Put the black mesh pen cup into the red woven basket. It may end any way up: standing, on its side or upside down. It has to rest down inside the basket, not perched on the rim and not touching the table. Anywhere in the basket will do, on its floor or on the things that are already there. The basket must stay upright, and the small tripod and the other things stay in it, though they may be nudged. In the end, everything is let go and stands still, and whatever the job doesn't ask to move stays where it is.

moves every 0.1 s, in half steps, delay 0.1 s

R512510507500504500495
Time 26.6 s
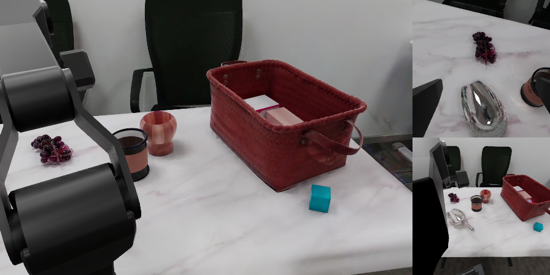C532 R427567392465566566587498549087

R523518516500508500495
R539530528498512499490
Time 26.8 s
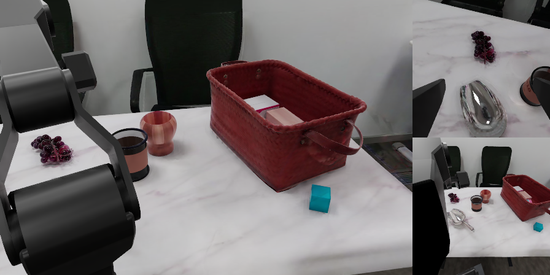C532 R429568393466566567588498547081

R547536534499514502490
R559548545497518500486
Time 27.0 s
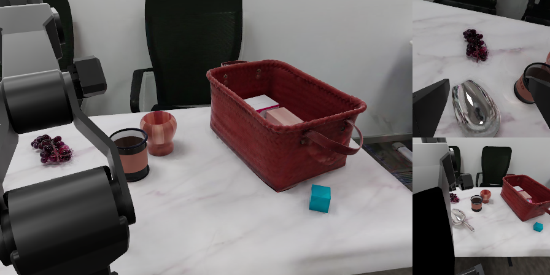C532 R433572396469567568590498543071

R567556551497522500492
R563564553497522500487
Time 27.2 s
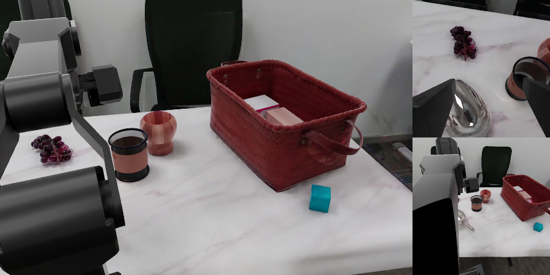C532 R439577400474567569593499537060

R558566552497522500492
R544562544499516502487
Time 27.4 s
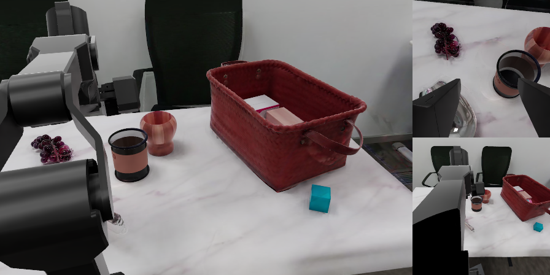C532 R446584406479568570596499529049

R533556538499514502495
R517546530500510500500
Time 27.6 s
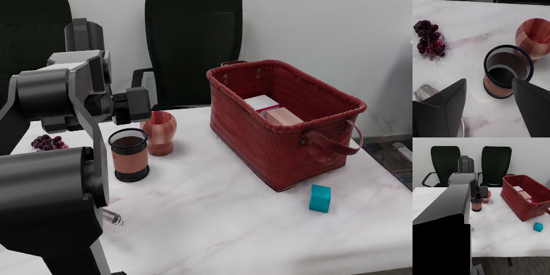C532 R450590410483569571597499524040

R505538522500506500500
R501518511
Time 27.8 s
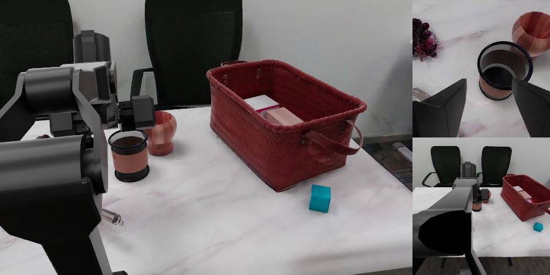C532 R451595412485569571598500521041

R502506504
hold
